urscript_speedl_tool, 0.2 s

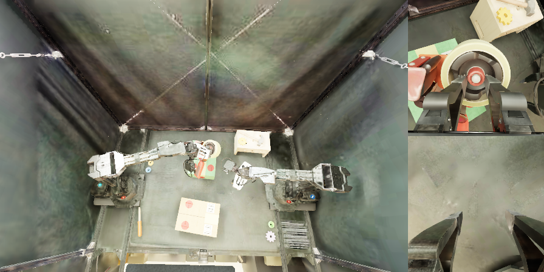R 192 1022 235, -19 98 11, 49 -1 87, 54. L 29 897 364, 55 79 28, 79 -37 -49, 23. Camera 1137, 1 90 44, 100 -1 0

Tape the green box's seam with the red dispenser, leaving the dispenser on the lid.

speedl(in_tool([0.001, 0.000, -0.003, 0.00, 0.00, 0.00]), a=5) # right
rq_move(0) # right
speedl(in_tool([-0.011, -0.019, 0.070, 0.39, -0.50, 0.25]), a=5) # left
rq_move(255) # left
